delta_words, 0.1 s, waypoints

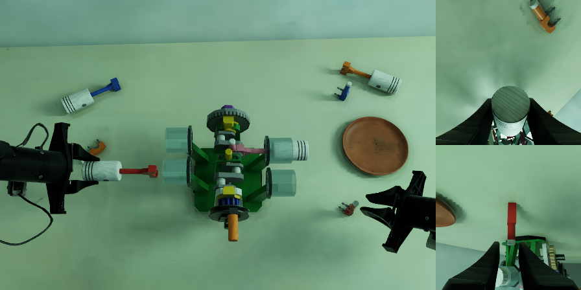R 293 773 244, -60 71 36, -51 2 -86, 23. L -257 732 304, 50 82 26, 0 -30 95, 40. Camera 855, -1 90 44, 100 1 0

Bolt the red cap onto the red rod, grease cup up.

R left 12 down 13 away 6 tipnear 1 L right 0 tipaway 0 close 40
